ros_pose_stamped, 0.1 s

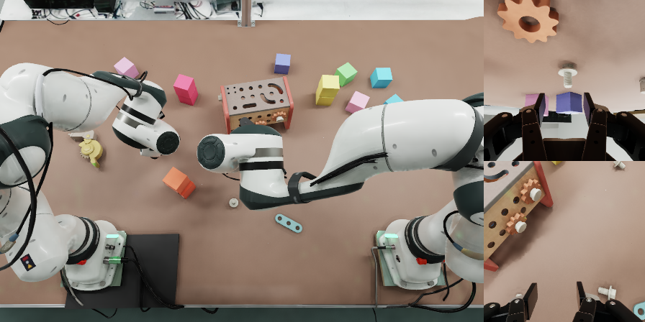R 240 -11 181, 31 -30 -90, -69 -72 0, 51. L 437 408 74, 57 50 -66, -66 75 1, 50. Camera -87 27 1040, 35 0 -94, 0 -100 0
right_pose: {position: {x: 0.2401, y: -0.0106, z: 0.1811}, orientation: {x: 0.906, y: -0.362, z: 0.204, w: 0.082}}
right_gripper: {position: 0.0508}
left_pose: {position: {x: 0.4367, y: 0.4078, z: 0.0735}, orientation: {x: -0.318, y: 0.853, z: 0.147, w: 0.386}}
left_gripper: {position: 0.0503}

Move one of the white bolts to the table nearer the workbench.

right_pose: {position: {x: 0.2403, y: -0.0105, z: 0.1804}, orientation: {x: 0.906, y: -0.364, z: 0.202, w: 0.083}}
right_gripper: {position: 0.0505}
left_pose: {position: {x: 0.4391, y: 0.4138, z: 0.0666}, orientation: {x: -0.318, y: 0.853, z: 0.148, w: 0.386}}
left_gripper: {position: 0.0497}
